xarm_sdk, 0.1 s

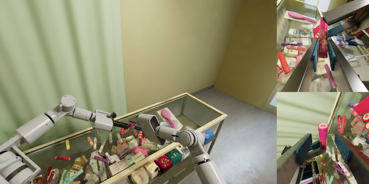R 601 19 167, 66 64 -40, -14 -42 -90, 44. L 599 66 156, 14 -88 -46, -92 -29 27, 15. Base. Camera 52 0 697, 86 -1 -50, 0 -100 1
right.set_servo_cartesian([600.9, 18.5, 167.3, -114.2, -10.8, -41.0])
right.set_gripper_position(402)
left.set_servo_cartesian([598.7, 66.4, 156.1, 149.5, -57.6, -46.2])
left.set_gripper_position(134)
base.move(0.0, 0.0, 0.0)

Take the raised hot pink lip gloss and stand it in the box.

right.set_servo_cartesian([604.3, 17.8, 168.1, -114.3, -10.6, -41.0])
right.set_gripper_position(398)
left.set_servo_cartesian([599.8, 68.0, 153.5, 149.7, -57.3, -46.0])
left.set_gripper_position(0)
base.move(0.0, -0.2, 0.0)
